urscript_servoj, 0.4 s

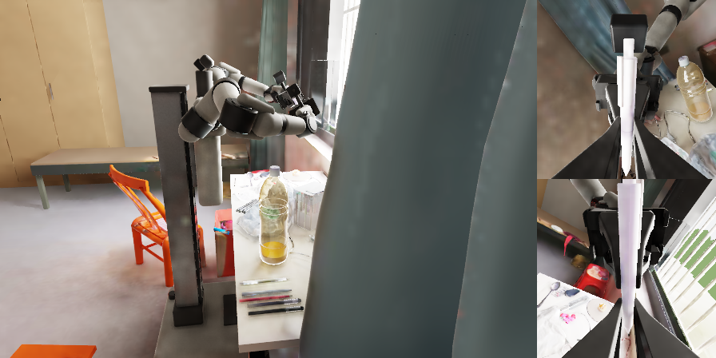R joints -46 78 -50 -134 46 -31 -36, 344 4 439, 1 100 1, 87 -2 50, 10. L joints -70 84 -69 -131 52 -31 -38, 329 14 467, 6 -99 -11, -87 0 -50, 11. Camera 46 -1248 614, 13 93 -34, 99 -14 0
servoj([-0.7992, 1.3557, -0.8767, -2.3338, 0.8063, -0.5375, -0.6281]) # right
rq_move(227) # right
servoj([-1.2209, 1.4661, -1.2045, -2.2905, 0.9111, -0.5470, -0.6703]) # left
rq_move(224) # left

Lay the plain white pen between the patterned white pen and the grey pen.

servoj([-0.7988, 1.3622, -0.8783, -2.3336, 0.8018, -0.5451, -0.6347]) # right
rq_move(255) # right
servoj([-1.2240, 1.4715, -1.2063, -2.2882, 0.9159, -0.5495, -0.6751]) # left
rq_move(187) # left
